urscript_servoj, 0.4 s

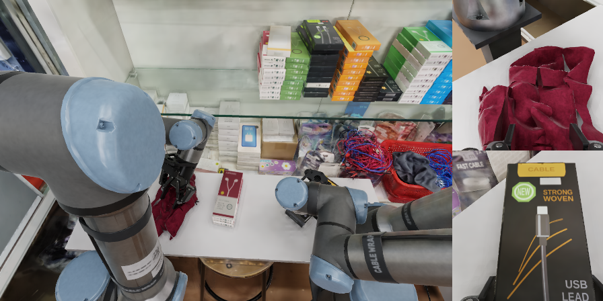R joints -19 -70 -158 -57 62 121, 294 -251 23, 36 -38 -85, -72 -69 0, 88. L joints -98 -102 -123 -82 108 -157, 281 216 48, -52 39 -76, 61 80 0, 57. Camera -119 -6 773, 66 4 -75, 4 -100 -2
servoj([-0.3398, -1.2275, -2.7591, -0.9944, 1.0855, 2.1045]) # right
rq_move(0) # right
servoj([-1.7173, -1.7827, -2.1455, -1.4350, 1.8919, -2.7479]) # left
rq_move(89) # left

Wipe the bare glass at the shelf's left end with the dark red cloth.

servoj([-1.7179, -1.7650, -2.1400, -1.4541, 1.8920, -2.7494]) # left
rq_move(143) # left
